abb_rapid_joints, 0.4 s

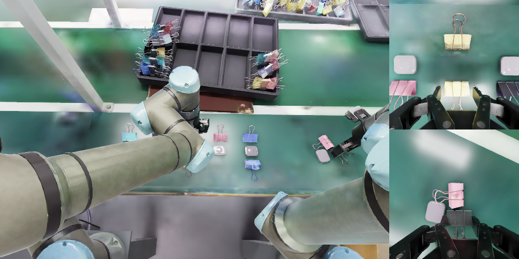R joints 43 -86 133 -135 -91 109, 356 -496 35, -3 1 -100, 42 -91 -3, 52. L joints 43 -76 122 -136 -93 -46, 412 47 27, -4 -2 -100, -1 100 -2, 65. Camera 81 18 777, 43 1 -90, 2 -100 0
T_ROB_R: MoveAbsJ [42.6,-86.0,133.3,-135.4,-90.8,108.8], vmax, fine, tool0;
T_ROB_R: g_MoveTo 51.8;
T_ROB_L: MoveAbsJ [43.4,-75.5,121.9,-136.1,-92.7,-46.1], vmax, fine, tool0;
T_ROB_L: g_MoveTo 65.1;

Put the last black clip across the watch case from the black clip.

T_ROB_R: MoveAbsJ [42.4,-89.3,132.0,-131.1,-90.9,108.6], vmax, fine, tool0;
T_ROB_R: g_MoveTo 11.7;
T_ROB_L: MoveAbsJ [43.6,-78.0,120.5,-132.3,-92.7,-45.9], vmax, fine, tool0;
T_ROB_L: g_MoveTo 65.5;
